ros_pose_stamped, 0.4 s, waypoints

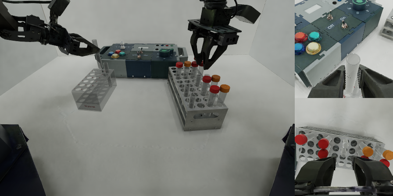R 270 -135 143, -1 0 -100, -97 -25 1, 29. L 368 185 153, 53 -72 -44, -80 -59 0, 13. Camera -117 8 313, 80 2 -60, 1 -100 -2
right_pose: {position: {x: 0.2696, y: -0.1354, z: 0.1426}, orientation: {x: 0.792, y: -0.610, z: -0.002, w: 0.001}}
right_gripper: {position: 0.0289}
left_pose: {position: {x: 0.3678, y: 0.1848, z: 0.1527}, orientation: {x: 0.758, y: -0.383, z: 0.472, w: 0.237}}
left_gripper: {position: 0.0135}

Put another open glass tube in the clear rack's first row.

right_pose: {position: {x: 0.2699, y: -0.1350, z: 0.1169}, orientation: {x: 0.793, y: -0.610, z: -0.002, w: 0.002}}
right_gripper: {position: 0.0290}
left_pose: {position: {x: 0.3691, y: 0.1831, z: 0.1038}, orientation: {x: 0.756, y: -0.389, z: 0.471, w: 0.236}}
left_gripper: {position: 0.0000}
